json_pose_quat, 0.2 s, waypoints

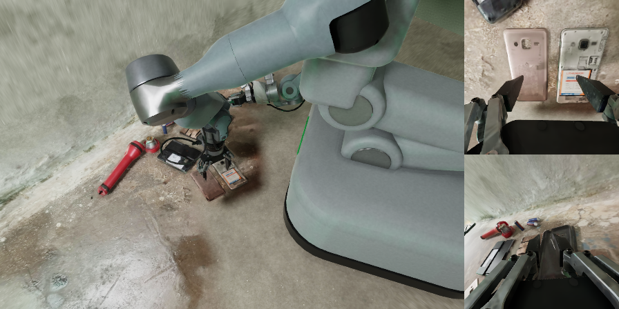R 392 -184 68, 91 25 -33, 9 -89 -44, 21. L 286 98 28, 0 0 -100, -64 -77 0, 82. Camera 3 780 1019, 20 -61 -77, -95 -32 0
{"right": {"position": [0.392, -0.184, 0.068], "rotation": [0.214, -0.810, 0.089, -0.539], "gripper": 0.021}, "left": {"position": [0.286, 0.098, 0.028], "rotation": [0.002, 0.941, -0.339, -0.001], "gripper": 0.082}}

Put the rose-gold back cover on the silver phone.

{"right": {"position": [0.391, -0.185, 0.069], "rotation": [0.214, -0.810, 0.088, -0.538], "gripper": 0.022}, "left": {"position": [0.302, 0.115, 0.028], "rotation": [0.004, 0.939, -0.343, -0.002], "gripper": 0.083}}
